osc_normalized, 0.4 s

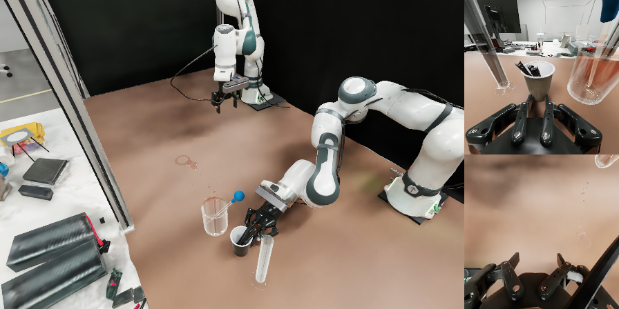R 407 -188 217, 0 0 -100, 100 1 0, 88. L 637 319 23, 88 16 -45, 18 -98 0, 33. Camera 924 659 789, -41 -64 -65, -84 54 0

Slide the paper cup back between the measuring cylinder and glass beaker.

[0.000, 0.000, 0.000, 0.000, 0.000, 0.000, -1.00, 0.085, 0.001, -0.001, 0.000, 0.000, 0.000, 0.27]
